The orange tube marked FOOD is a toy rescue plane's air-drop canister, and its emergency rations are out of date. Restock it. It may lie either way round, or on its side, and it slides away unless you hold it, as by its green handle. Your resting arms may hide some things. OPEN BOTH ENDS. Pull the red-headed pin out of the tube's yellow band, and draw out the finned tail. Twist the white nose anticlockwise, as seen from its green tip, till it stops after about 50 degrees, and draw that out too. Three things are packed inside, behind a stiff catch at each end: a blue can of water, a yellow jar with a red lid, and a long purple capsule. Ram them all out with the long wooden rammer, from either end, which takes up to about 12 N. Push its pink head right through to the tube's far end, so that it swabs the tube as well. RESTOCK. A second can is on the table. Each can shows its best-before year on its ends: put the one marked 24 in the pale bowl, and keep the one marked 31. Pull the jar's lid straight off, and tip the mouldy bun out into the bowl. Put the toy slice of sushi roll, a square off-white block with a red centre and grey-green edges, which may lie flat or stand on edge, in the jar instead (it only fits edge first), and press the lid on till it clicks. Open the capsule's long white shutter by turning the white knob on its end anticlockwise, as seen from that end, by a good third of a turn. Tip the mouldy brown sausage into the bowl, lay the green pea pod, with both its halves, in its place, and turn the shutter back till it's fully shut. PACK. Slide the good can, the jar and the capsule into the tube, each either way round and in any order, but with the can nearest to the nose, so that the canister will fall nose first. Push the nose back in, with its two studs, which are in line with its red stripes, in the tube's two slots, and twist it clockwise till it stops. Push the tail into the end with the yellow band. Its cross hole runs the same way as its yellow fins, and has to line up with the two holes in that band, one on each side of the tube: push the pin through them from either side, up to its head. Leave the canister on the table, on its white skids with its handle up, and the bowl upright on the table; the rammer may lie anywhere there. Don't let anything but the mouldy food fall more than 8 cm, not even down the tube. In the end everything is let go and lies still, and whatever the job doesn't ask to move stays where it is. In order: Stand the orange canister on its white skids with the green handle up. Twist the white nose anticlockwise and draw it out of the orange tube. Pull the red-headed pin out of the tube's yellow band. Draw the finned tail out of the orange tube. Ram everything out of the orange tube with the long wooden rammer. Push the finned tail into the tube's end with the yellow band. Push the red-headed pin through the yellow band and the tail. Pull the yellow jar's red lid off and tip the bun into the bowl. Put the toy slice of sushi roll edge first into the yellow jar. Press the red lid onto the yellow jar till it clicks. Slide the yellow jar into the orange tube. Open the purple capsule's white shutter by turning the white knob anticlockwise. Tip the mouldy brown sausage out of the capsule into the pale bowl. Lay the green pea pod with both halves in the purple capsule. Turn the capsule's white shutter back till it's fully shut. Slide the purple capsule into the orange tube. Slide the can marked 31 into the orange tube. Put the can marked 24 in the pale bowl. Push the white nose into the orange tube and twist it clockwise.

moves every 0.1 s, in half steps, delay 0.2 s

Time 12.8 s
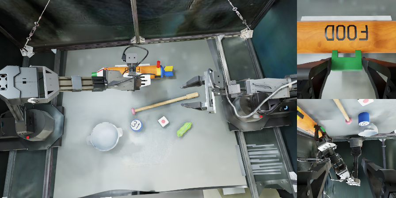C571 R527658306407537500498497400062 L477696340494590542400496493052

L519444498458498487490
L521448499459498488490
L519454502459498488490
L516462503459498490490
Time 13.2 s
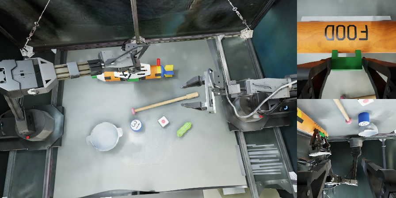C571 R527658306407537500498497400062 L478690339497599515400498492052

L516464503458496491490
L516468503458496491490
L516468503459498490490
L515472500459498490490
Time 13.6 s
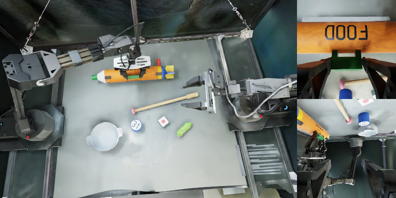C571 R527658306407537500498497400062 L479687339499599487400498491052

L513476501460498490490
L513484500467498491490
L513490500473500492490
L513486500485500493490
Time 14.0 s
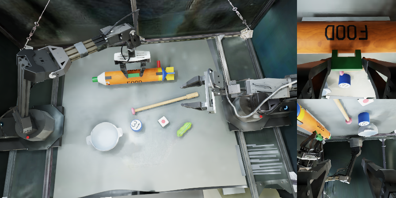C571 R527658306407537500498497400062 L479687339502593462401497489052

L511492494492502494490
L512500492
L512504492497502497490
L511502490
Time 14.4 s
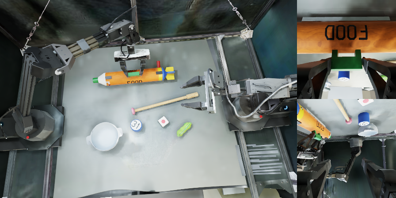C571 R527658306407537500498497400062 L479687340504589455401499489052

L510506489
L510510489
L510508489
L510508489
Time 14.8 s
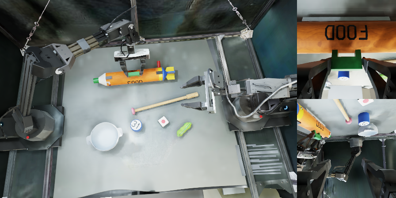C571 R527658306407537500498497400062 L480688341505589454401500489052

L508506488
L510506489
L508506488
L508506488
L508508488
L508506488
L510506489
L508506488
L510506489
L508506488
L510506489
L508506488500502500514
L510506489500502500510
L508506488500502500508
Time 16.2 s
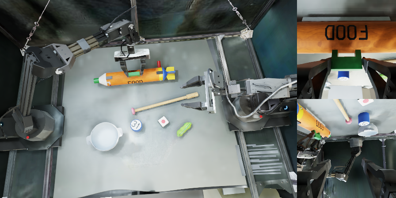C571 R527658306407537500498497400062 L480688341505589454401500489053

L507498490
L507496490
L507494490
L507494490
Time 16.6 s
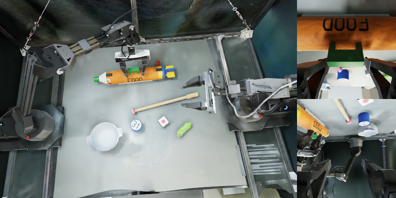C571 R527658306407537500498497400062 L480689341505589454401500489060

L505496489
L505494494
L505494494
L504492495
